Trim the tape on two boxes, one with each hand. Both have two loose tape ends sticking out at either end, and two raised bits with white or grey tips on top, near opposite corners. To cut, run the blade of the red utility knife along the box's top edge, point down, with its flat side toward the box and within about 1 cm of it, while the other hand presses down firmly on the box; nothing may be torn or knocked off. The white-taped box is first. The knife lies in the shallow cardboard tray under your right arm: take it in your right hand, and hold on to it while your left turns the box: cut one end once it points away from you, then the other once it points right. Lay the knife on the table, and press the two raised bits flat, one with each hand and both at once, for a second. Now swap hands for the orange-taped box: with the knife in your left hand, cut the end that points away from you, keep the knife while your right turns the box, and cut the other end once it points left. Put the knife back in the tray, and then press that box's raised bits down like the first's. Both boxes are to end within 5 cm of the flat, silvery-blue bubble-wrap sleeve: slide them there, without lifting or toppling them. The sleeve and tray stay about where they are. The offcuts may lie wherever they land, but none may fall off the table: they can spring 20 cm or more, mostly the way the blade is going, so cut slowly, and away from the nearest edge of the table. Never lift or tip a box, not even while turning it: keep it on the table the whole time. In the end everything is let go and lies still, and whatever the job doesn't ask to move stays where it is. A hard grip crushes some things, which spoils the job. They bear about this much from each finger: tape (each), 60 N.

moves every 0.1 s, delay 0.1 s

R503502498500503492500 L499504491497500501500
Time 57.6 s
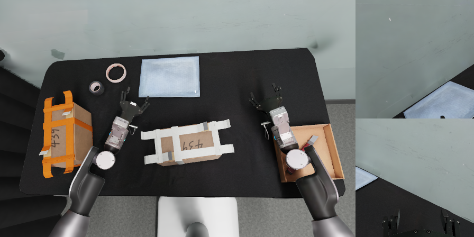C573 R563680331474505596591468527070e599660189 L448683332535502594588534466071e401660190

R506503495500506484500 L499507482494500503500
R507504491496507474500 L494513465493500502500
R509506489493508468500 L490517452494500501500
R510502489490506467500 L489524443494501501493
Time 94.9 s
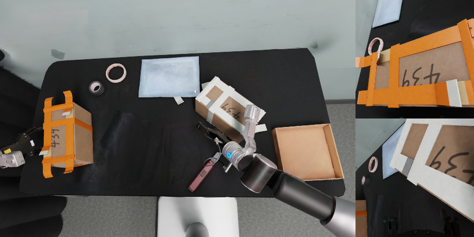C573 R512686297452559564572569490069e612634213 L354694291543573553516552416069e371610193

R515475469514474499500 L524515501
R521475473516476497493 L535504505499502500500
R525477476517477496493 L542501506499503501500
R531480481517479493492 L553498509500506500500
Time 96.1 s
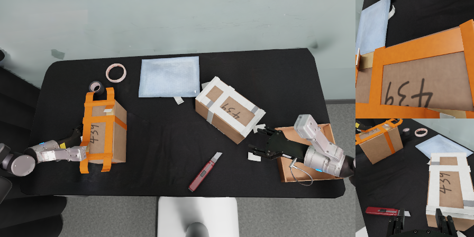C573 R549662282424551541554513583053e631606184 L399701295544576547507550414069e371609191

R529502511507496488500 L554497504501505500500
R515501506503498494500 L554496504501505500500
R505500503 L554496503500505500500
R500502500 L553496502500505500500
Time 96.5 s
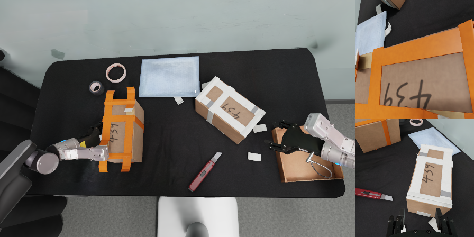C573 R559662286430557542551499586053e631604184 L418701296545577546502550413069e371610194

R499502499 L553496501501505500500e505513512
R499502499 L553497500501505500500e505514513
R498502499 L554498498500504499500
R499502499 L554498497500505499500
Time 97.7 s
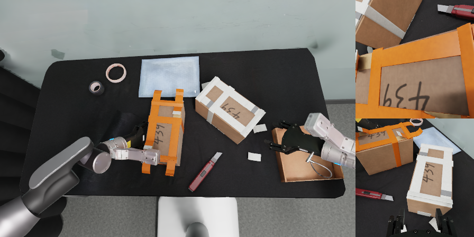C573 R559663285430557542551500586053e631604184 L458701295548577542493551414069e378620207

L503498500
L502498500
L502498500
L502499499
L502499500
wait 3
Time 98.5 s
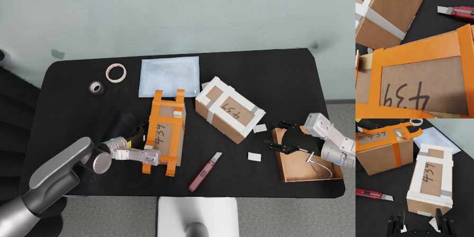C573 R559663285430557542551500586053e631604184 L458700295548577542493551414069e378619207

hold
L490490502
L482481503
L476465513502501501500
L476456519502502501500
L488447526504503501500
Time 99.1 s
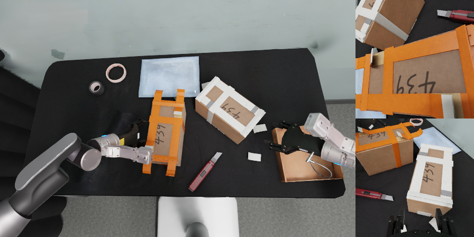C573 R559663285430557542551500586053e631604184 L454691296550577539490550414069e376616206

L499446527505504501500
L519449522506509502500
L529453518507511504500
L540463508509515506493
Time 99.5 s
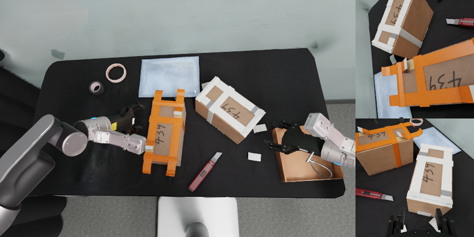C573 R559663285430557542551500586053e631604184 L458671304553576539480555419069e378612210

L544470501510518508493
L550484487510523511492
L551492480511527514495e517502525
L548503472511529516494e517503523
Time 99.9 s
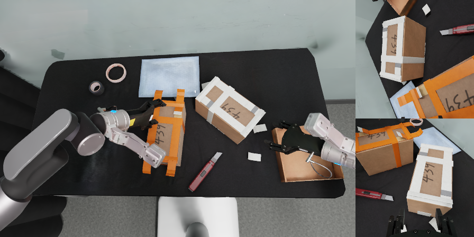C573 R559663285430557542551500586053e631604184 L477661301554577534451561438062e383611220

L545508470511528515500
L539517467510529517495
L536521467510529518500
L532526466509529518500
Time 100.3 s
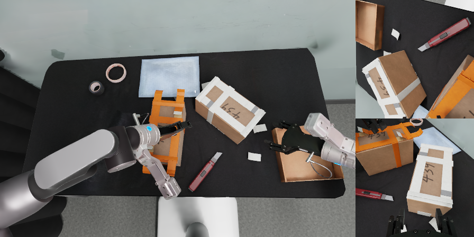C573 R559663285430557542551500586053e631604184 L494665288547584526418553477056e391611229

L529529465508529518500
L525534466508529518500
L524537467508529518500e531491524
L521543468508528517500e535492523
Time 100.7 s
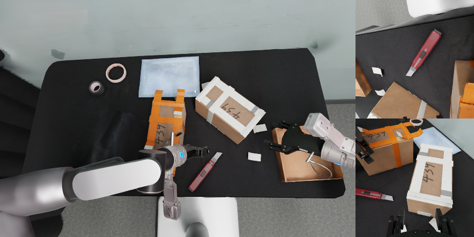C573 R559663285430557542551500586053e631604184 L505677274535592520407531521055e402611238

L518547471508528517500
L512552475505523515500
L509555481504519513500
L503548488502512509500
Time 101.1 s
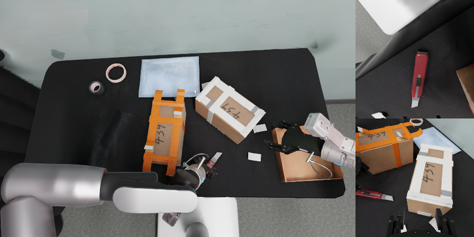C573 R559663285430557542551500586053e631604184 L512696263521596520418506556055e416611246

L501539493501507506500e518508505
L499521500501502502500e509501503
L498508501
L498500505
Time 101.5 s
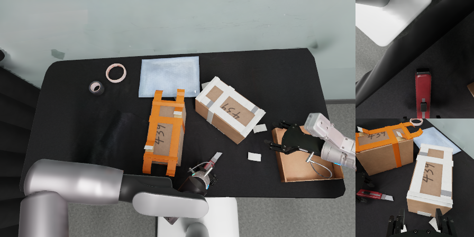C573 R559663285430557542551500586053e631604184 L513708259517597520424500565055e423615247

L498500504
L498501504
L498501503
L499501502
L499500502
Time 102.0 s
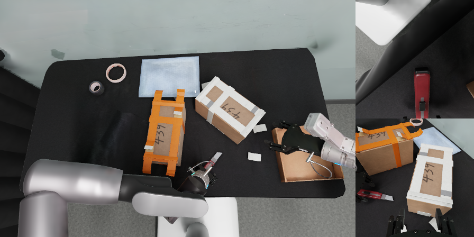C573 R559663285430557542551500586053e631604184 L513708260517596520423500564055e423614247

hold
hold
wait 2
L500508501
L500516501
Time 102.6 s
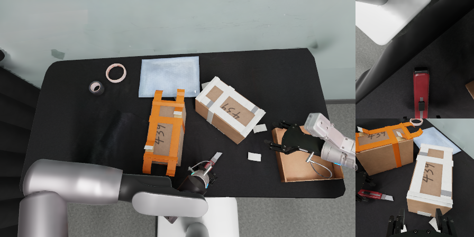C573 R559663285430557542551500586053e631604184 L512708261517596521423500564055e423615247

L500520499
L501518497
L501511497499501501460
L501504497499501500460
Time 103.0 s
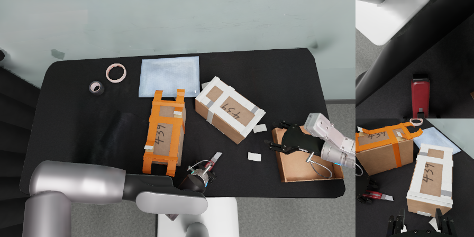C573 R559663285430557542551500586053e631604184 L512714261517596521423499564050e423618247

L501501498500500500460
L500500499500500500473
L500501499500500500473
L501501498500500500473
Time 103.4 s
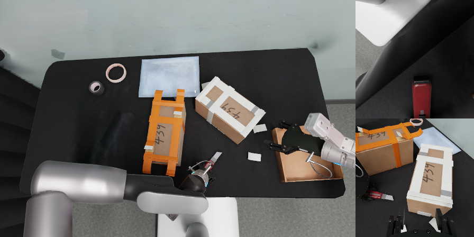C573 R559663285430557542551500586053e631604184 L512715261517596521423500564028e423618247

L501500499
L500500499
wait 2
L501489500498496497490
L502479501496492494490
L504462510493484486490
L505451517491477481490
L504449523490473478490
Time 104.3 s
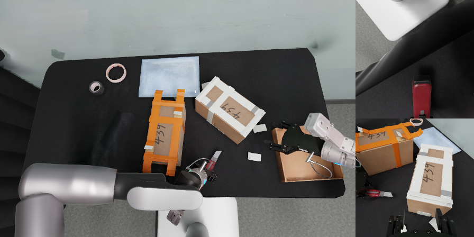C573 R559663285430557542551500586053e631604184 L514706261526595514414516549028e417617245

L505452523489473476490
L502457524488473476490
L501459524488473476490
L500462525489473476490
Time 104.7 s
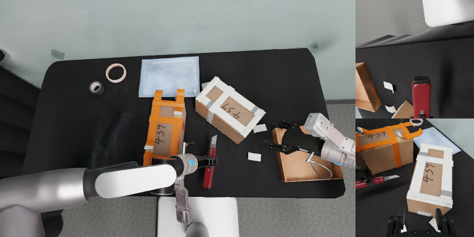C573 R559663285430557542551500586053e631604184 L516687269551585513414550509028e403617238

L498464525489474475490
L496466525488475475490
L495467526487474475490
L494468526487474475490
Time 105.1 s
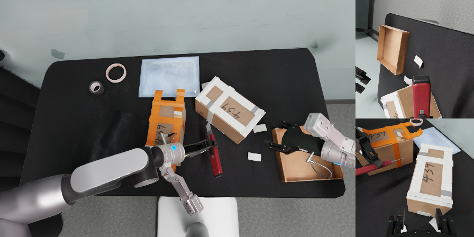C573 R559663285430557542551500586053e631604184 L516673279572566522441574469028e394621229

L492470525488475475490e488519477
L490472525488476474490e491520478
L490473525487476474490
L488475526486475475490
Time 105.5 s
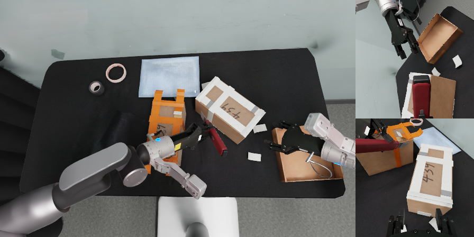C573 R559663285430557542551500586053e631604184 L514660290581543539487578439028e389627221

L488474525487476474490
L486477525487477474490
L485479525486477474490
R488501499501496500500 L484479525485477474490
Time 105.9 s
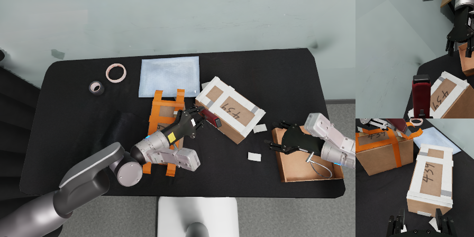C573 R559663285430557542551500586053e631605184 L509651301576524560537559429028e390635216

R477501498502492501500 L484480524485477474490
R455502495502487503500 L483483524485477474490
R441503495501485503500 L483486523485478474490
R431504493500485504500 L480491523485478474490
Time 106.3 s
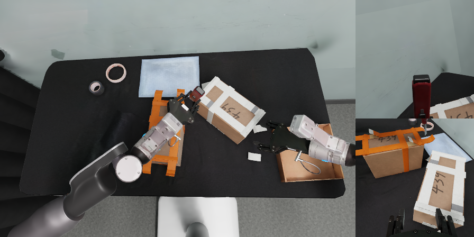C573 R547664285424555534540499592053e629609191 L502644311560516579576522438028e397646213

R430504495500487505500 L479495524484477474490e540535495
R431506496500489505505 L480505520483478476490e543534494
R431506496500489505505 L483511517484480476490
R431507497500490506506e469532538 L488521511488486483490
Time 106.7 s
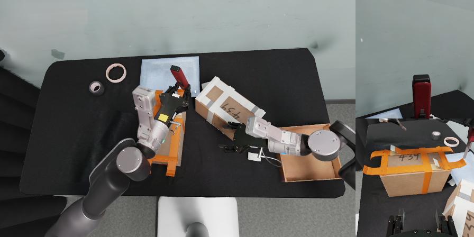C573 R519666283416550520524501597055e622618206 L494644320538519590592481465028e410658211

R431508498500491506500e463533536 L493527506492491489490
R431511499499492507500 L495530502496495495490
R432513501499492506500 L496530501
R437518501499494505500 L497527500
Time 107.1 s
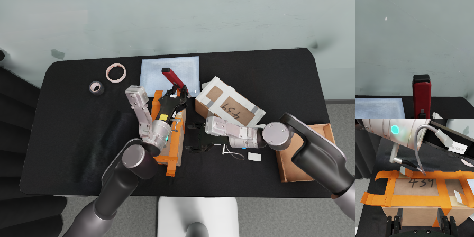C573 R492669284410542510511502599059e609629221 L491654322531523592591465478028e417663207

R441519501499495505500 L496524501
R463521501499498503500 L497513501
R482521500 L498505500
R497520501 L498499501
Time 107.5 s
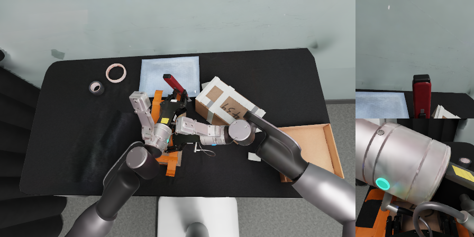C573 R474677285407537505506503600059e594637229 L490662322531524592591465479028e416664204

R501518499 L498499501
R503514499 L499498501
R503512499 L499498501
R503511499499500497500 L499499501
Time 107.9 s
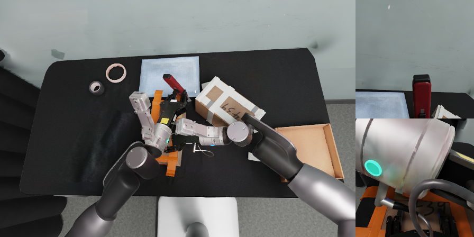C573 R473679285406535505506502600059e593639229 L490662322530524592591465479028e416664204

R503510499499500497500
R503510499
R503510499
R503510499
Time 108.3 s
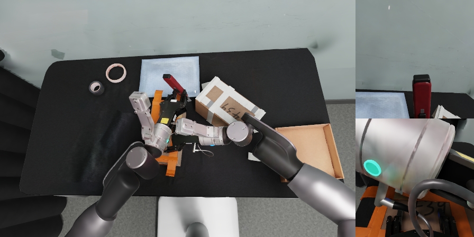C573 R473679285407535505506502600060e593639229 L490662322530524592591466479028e416664204

R503510499
R503510499
R503510499
R503510499
R503510499
R503510499
R503510499 L499499500500500503490
R503510499 L498499499501500505490
R503510499 L498499498501500506490
R503510499 L498500497501500507490
R503510499 L498498498502500508490
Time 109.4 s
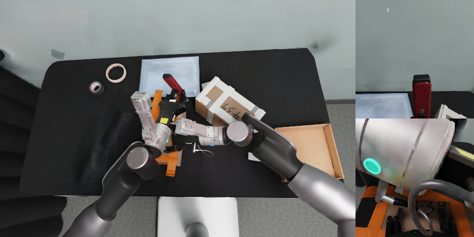C573 R473679285407535505506502600060e593639229 L489661322528525593594472479028e415663205

R503510499 L496499499502499508490
R503510499 L489500500501499505490
R503510499 L484500501
R503510499 L481500501
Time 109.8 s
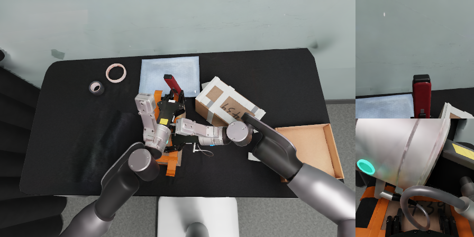C573 R473679285407535505506502600060e593639229 L487661322526525593596480478028e413662206

R503510499 L481502500
R503510499 L483502499
R503510499 L483502500
R503510499 L482501500
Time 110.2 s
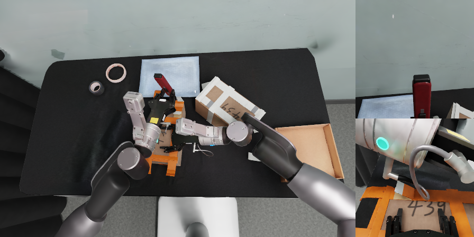C573 R473679285407535505506502600060e593639229 L480661323526525593596481479028e408661204

R503510499 L483501500
R504510499 L484501500
R504510499 L485501499
R503510499 L487501499
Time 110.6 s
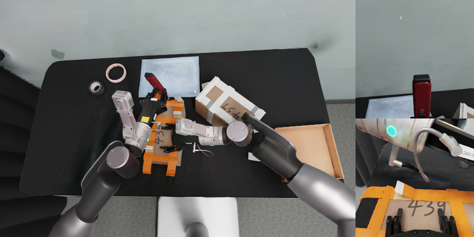C573 R473679285407535505506502600060e593639229 L473661324526525593596481479028e404659202

R503510499 L490502499
R503510499 L492502499
R503510499 L492502499
R503510499 L491501500
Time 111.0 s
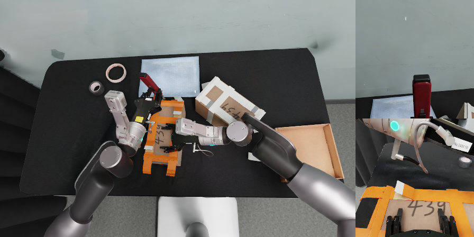C573 R473679285407535505506502600060e593639229 L469661324526525593596481478028e401658200

R503510499 L488501500
R504510499 L484501501
R504510499 L482502501
R504510499 L483497501
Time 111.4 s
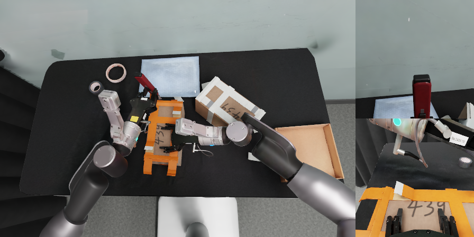C573 R472679285407535505506502600060e593639229 L465660324526524593596480478028e399656199

R504510499 L486493500
R503501499 L493481500
R502492499 L499472499
R507484499 L501478500
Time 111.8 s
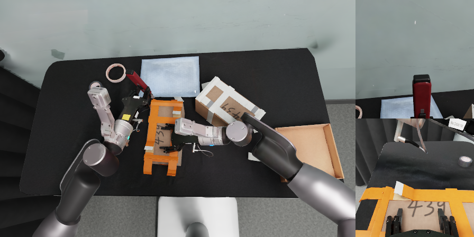C573 R473679285407537505506503600060e593638229 L460656325526526593596481479028e396654199

R512478500 L501491500
R509484502
R503494502
hold
